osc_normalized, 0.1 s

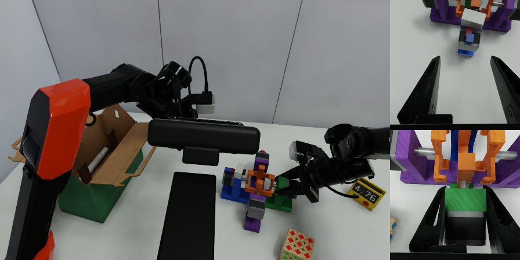R 287 -198 79, 10 77 -63, 99 -11 2, 36. L 315 -2 165, 3 -72 -70, -100 -4 0, 53. Camera -154 -37 593, 77 10 -63, 13 -99 0

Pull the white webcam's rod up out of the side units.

[0.000, 0.000, 0.000, 0.000, 0.000, 0.000, 1.00, -0.004, -0.026, -0.019, 0.015, 0.008, -0.026, -0.14]
